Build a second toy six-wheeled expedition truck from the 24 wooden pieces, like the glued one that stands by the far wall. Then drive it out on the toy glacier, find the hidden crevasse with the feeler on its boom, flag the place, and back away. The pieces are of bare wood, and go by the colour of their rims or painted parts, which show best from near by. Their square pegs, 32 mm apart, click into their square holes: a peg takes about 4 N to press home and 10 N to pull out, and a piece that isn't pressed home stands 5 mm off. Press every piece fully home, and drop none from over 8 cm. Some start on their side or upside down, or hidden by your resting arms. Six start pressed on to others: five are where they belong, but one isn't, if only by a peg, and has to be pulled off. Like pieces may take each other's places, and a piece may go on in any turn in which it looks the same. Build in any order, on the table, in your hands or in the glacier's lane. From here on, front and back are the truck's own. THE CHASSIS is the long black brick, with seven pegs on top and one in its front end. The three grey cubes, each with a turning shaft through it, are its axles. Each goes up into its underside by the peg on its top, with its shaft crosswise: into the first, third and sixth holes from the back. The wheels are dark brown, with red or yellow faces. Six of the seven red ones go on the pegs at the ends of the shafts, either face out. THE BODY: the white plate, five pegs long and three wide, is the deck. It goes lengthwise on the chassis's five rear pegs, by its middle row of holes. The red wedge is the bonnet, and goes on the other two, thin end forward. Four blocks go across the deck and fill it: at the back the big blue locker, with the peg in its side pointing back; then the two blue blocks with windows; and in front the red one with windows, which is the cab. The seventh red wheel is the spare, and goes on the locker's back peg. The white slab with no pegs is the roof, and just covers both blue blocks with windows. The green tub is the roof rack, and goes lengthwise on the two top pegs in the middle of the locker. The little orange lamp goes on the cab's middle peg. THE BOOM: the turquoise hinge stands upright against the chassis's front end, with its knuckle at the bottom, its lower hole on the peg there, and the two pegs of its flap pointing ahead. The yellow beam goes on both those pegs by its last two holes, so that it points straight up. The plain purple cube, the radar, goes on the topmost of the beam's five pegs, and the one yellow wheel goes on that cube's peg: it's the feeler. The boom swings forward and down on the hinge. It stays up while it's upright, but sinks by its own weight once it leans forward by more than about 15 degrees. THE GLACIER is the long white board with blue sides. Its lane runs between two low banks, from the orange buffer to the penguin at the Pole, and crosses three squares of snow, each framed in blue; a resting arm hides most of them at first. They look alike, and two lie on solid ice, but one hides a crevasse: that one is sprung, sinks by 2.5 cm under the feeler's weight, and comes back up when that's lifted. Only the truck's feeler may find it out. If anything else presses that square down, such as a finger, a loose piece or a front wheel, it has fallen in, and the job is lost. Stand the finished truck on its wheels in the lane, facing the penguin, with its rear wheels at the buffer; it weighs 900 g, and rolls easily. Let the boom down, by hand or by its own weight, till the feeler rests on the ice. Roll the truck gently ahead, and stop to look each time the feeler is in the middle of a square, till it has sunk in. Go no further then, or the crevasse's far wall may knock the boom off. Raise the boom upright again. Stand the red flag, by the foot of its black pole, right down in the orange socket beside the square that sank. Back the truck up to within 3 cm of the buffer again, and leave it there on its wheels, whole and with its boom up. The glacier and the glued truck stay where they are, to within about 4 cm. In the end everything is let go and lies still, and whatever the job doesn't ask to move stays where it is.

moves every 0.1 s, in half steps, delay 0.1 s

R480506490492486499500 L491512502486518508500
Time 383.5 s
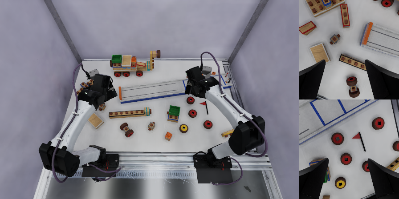C559 R563701374533575557592487463084 L431694367472570566590494544085

R463512480484474499500 L482524503470536517500
R434520464476456498500 L458540511454556522500
R408524453469440498500 L435544520445566523500
R394526444466430498466 L419538532449574518466
R392526438466426498465 L413534537453580510466
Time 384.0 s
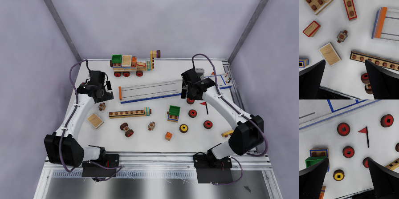C559 R554704369523581554597484483079 L423703368477583552596510526080

R394520431467426499475 L407538536462584503476
R396516427470426500500 L400542537469584495500
R400514422470426500500 L395550536482582489500
R405514419470426500500 L391554538491580484500
R410514415470424500500 L392568533501570484500
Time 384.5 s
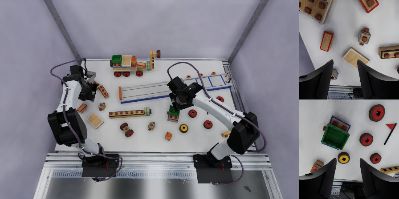C559 R536710355503591541594483531049 L401715373495594533598510486051

R413514410471424501500 L395576530508560484500
R417514407472424503500 L427574516509540486500
R421518404474426505500 L453566510509524488500
R431532404476430505500 L481534514510516493500
R443544406478436504500 L498514514509510496500
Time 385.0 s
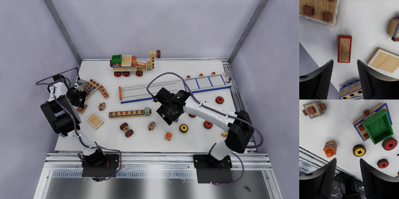C559 R521715337488597522570492571049 L383732372511595528594500465051

R470558423482454499500 L505504514508508494500
R490564443485470496500 L508500511506506495500
R496544471492484499500 L509502508505506494500
R493524488497492502500 L509502506504504495500
R483506497499494506500 L508502504504504495500
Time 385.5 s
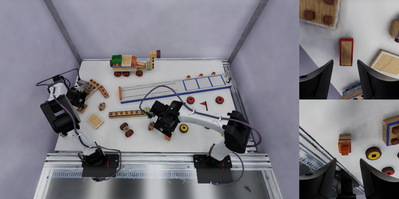C559 R519724325489599509552498586049 L383733373512595530592500462051

R482502499500494507500 L506502501
R486502495499496506500
R488502494
R491502494
R495502496
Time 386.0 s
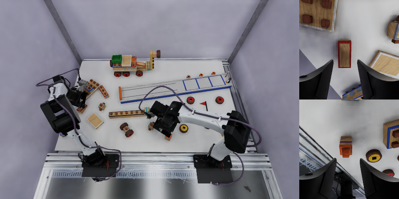C559 R517725325486599509550499586049 L384733374515594532592499460051

hold
hold
hold
hold
R499514496500496500500 L494516499
R498528491500492500500 L493532500497500500500
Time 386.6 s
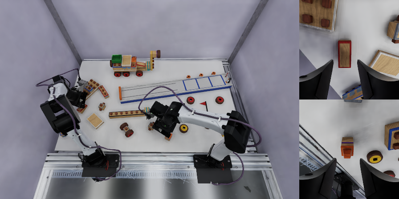C559 R517725325485599509550500587049 L384733374515594532592499460051

R498526491500492500500 L494530502
R496526495501494502500 L495528504
R494524502 L496520505
R497528502 L496516505
R498526501 L496516505
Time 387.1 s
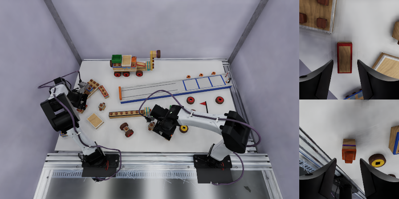C559 R518730323486599508547500588049 L383738373516594530592497460051

R497522502 L498516504
R495514504 L498510504
R495514504 L497510502
R497514502 L498512504
R498518501 L497514502
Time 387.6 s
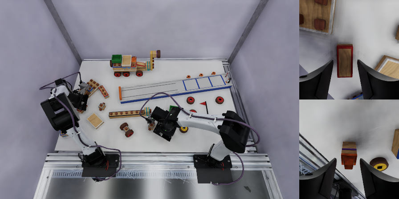C559 R518734323485599508547500589049 L383741374515594530592498460051

R498514501 L497512502
R498508501 L497506502
R497502502 L498502504
R497500502501500502491 L497500502501500502490
R498500501500500500491 L498500501501500502490
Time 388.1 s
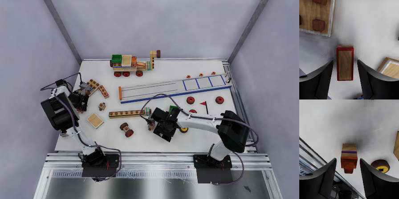C559 R518736323485598508547500589048 L383742374515594530592498460050

R500500503500500500493 L498500501501500502493
hold
hold
hold
R500500500500500500460 L500498500500500500460
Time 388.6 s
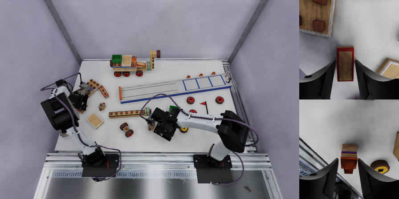C559 R518736323485598509546500589041 L383743374515594531592498460041

R498500501500500500460 L500498500500500500460
R498500501500502500470 L500498500500500500470
R498500501500502500469 L500498500500500500470
R498500501500502500469 L500498500498500501470
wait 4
R512476496496502495490 L510478493495500496490
R526454491494502489490 L518458487491502494490
R544420509494514489490 L548434501492512496490
R557392533495524494490 L575416524496524498490
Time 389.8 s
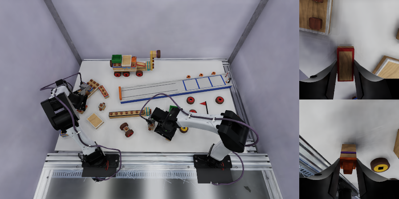C559 R519734322488599507546500589031 L384741372517595528592495460031

R577382560500540500490 L613410541503536500490
R594380573502550503490 L638410545507544502490
R608398572502554503490 L649420534507546502490
R613414568501554502490 L651428525507546502490
R618434565501556502490 L650436514506544501490
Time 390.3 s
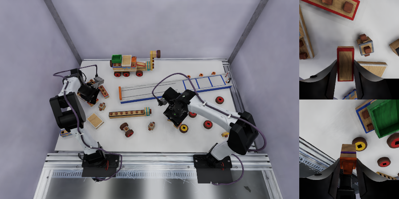C559 R532717337489599511570500571031 L407730380523595522578495438031

R621444562502556503490 L649440507506544501490
R622454561505556504490 L648442495506544501490
R625462562508556504490 L649444487507544500490
R627474560511556504490 L648450475510546500490
R628486559511554504490 L647454466510546500490
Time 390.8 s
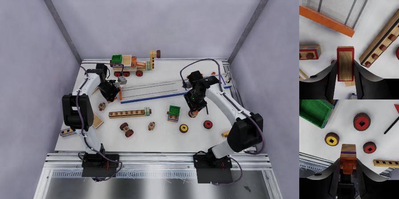C559 R557712351494599514594500535031 L438725379529595513553495415031

R630502558511552502490 L645460457509546498490
R631516562511550502490 L644466448509546498490
R634532560513548500490 L636480442509544498490
R637544558514546499490 L631488438509542496490
R633560546516542498490 L598508450511532494490
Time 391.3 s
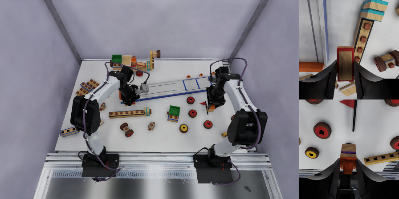C559 R584716360500599517600501496031 L467723369533594504521497402031

R625578532513538498490 L567528463511520494490
R588586512507526500490 L529544479505508496490
R558582504504516499490 L507548490503500498490
R524560499503506500490 L504526502505498496490
R506542495501500502490 L505514504505498496490
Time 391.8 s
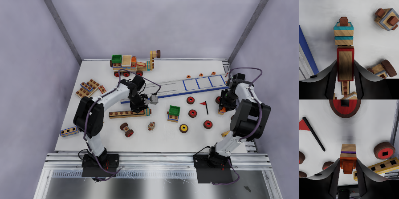C559 R603732362504598517596501472031 L476730360533595499507496400031

R500522497 L508500507505498496490
R502510499 L508498507505498496490
R503504498 L505498504
R503500498 L505498504
R502500496
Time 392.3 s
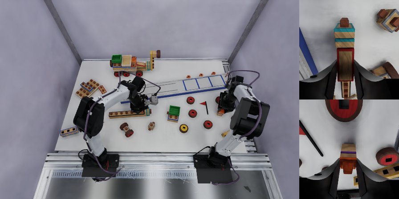C559 R603736362504598517596501472031 L477731361533594500507498400031

R502500493
R501500494
R501500494
R501500494
R501500494
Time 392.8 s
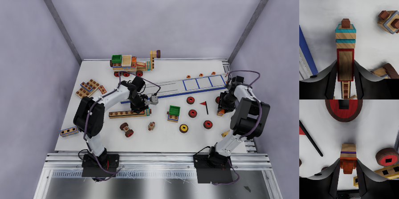C559 R603736362503598518596502473031 L477732361534594501508498400031

R501500494
R501500494
R499500496
R500500497
R500500497
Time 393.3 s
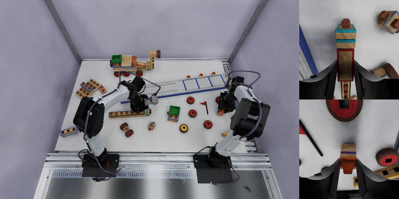C559 R603736362503598519596502473031 L477731361534594501508498400031

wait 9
L502506499501500504490
L507510500500500507490
L506512501500500507490
L507510500499500506490
L504510502
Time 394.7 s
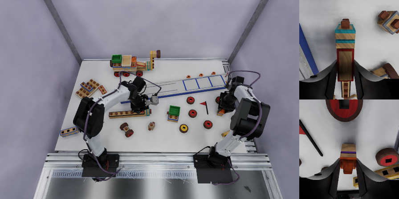C559 R603736362503598519596502473031 L477731361533595502508499400031

L502510503
L502510503
L502510503
L504508505
L505508504
L505504504
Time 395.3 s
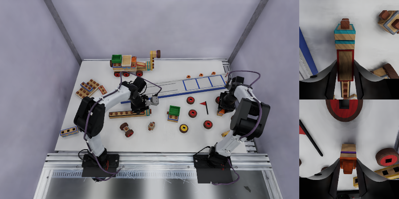C559 R603736362503598519596502473031 L477732361531595502508499400031

L502502503
hold
hold
hold
hold
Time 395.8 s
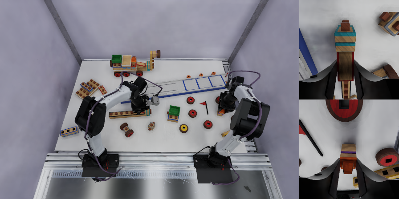C559 R603736362503598519596502473031 L478732361531595501508499400031

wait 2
R503500508
R503498508
R503500508 L495512494497500502490
R503500508 L490522487495500506490
R503500508 L487530482492500509490
R503500508 L487530482492500509490
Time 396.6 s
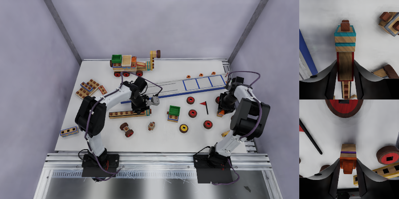C559 R603736361503599516596502473031 L478733361531595501508498400031

R503500508 L482532479490500510490
R503500508 L481534477490500510490
R503500508 L478540474488500511490
R503500508 L476544471487500512490
R503500508 L475548469485500514490
R503500508 L472552466484500515490
R503500508 L471554464484500515490
R503500508 L471552464484500515490
R502500506 L471552464484500515490
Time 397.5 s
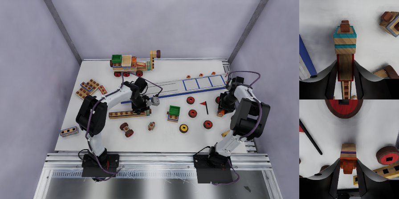C559 R603736361503598517596502473031 L478734361530595500508498400031

L471550464484500515490
R495500494 L471550464484500515490
R494500489 L471550464484500515490
R494500489 L471550464484500515490
R494500489 L471550464484500515490
R494500489 L471550464484500515490
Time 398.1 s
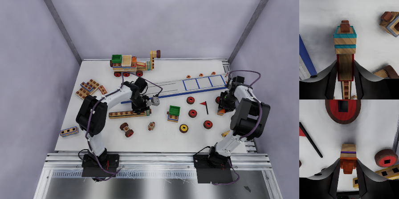C559 R604736363504598520596502473031 L478734361530595500508498400031

R494500492 L471550464484500515490
R495500494 L471550464484500515490
R495500494 L471550464484500515490
R495500494 L471550464484500515490
R495500494 L471550464484500515490
R498500494 L471550464485500514490
R498500494 L471550464484500515490
R498500494 L471550464484500515490
R496500495 L471550464484500515490
L471550464484500515490
L471550464484500515490
L471550464484500515490
L469554461482500516490
L465560459479500518490
L462564456475500521490
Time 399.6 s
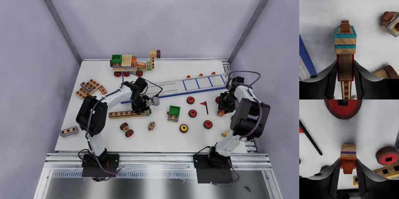C559 R603736361503599517596502473031 L478734361530595500508498400031

R504500509 L461564454475500521490
R504500509 L465558456477500519490
R504500509 L465558456479500518490
R503500510 L465558456479500518490
R503500510 L465558456479500518490
R503500510 L465558456479500518490
R504500509 L465558456479500518490
R504500509 L465558456479500518490
R504500509 L465558456479500518490
R503500510 L465558456479500518490
R503500510 L465558456479500518490
R504500509 L465558456479500518490
R504500509 L465558456479500518490
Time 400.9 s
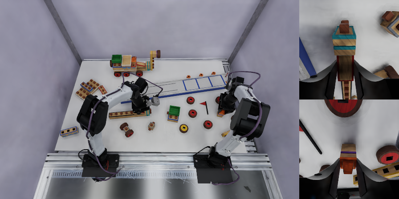C559 R603736361503598517596502473031 L477735361529596500508497400031

L465558456479500518490
R496500491 L465558456479500518490
R496502488 L465558456479500518490
R496500488 L465558456479500518490
R496500488 L463558457479500518490
R494500489 L465558456479500518490
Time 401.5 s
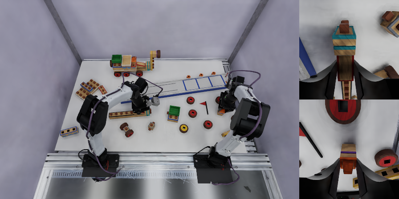C559 R604736363504598520596502473031 L477735361529596500508497400031

R496500491 L465558456479500518490
R498500494 L465558456479500518490
R498500494 L465558456479500518490
R498500494 L463558457479500518490
R498500494 L465558456479500518490
R498500494 L465558456479500518490
R498500494 L465558456479500518490
R498500494497500500515 L482528479490500510490
R498500494497500500515 L500498500500500500490
R494478489494500502515 L500500500500500500516
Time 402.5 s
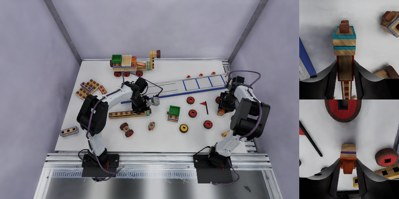C559 R604736362503598518596502473037 L477735361529596500508497400031

R498456491495500504500 L499500498498500501516
R503426508498502501500 L489476486494498505516
R507402527504504499500 L483452473489496508500
R485408544509510498500 L487428470484486512500
R462428546506516501500 L491414467482474513500
